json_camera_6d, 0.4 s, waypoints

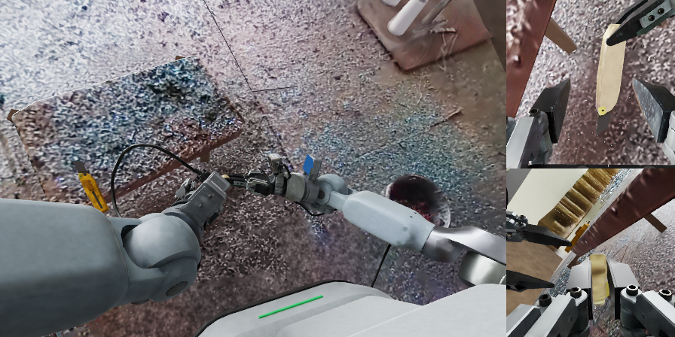R -73 26 660, -97 -12 -21, -15 -39 91, 13. L -106 50 613, 2 -20 98, 74 66 11, 53. Camera 864, 16 -32 -93
{"right": {"position": [-0.073, 0.026, 0.660], "rotation": [0.191, -0.912, -0.362, -0.149, -0.391, 0.908], "gripper": 0.013}, "left": {"position": [-0.106, 0.050, 0.613], "rotation": [0.669, -0.725, -0.162, 0.743, 0.660, 0.114], "gripper": 0.053}}

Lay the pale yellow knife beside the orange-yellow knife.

{"right": {"position": [-0.093, 0.047, 0.597], "rotation": [0.210, -0.624, -0.753, -0.099, -0.780, 0.618], "gripper": 0.000}, "left": {"position": [-0.147, 0.020, 0.567], "rotation": [0.615, -0.763, -0.197, 0.788, 0.601, 0.133], "gripper": 0.054}}
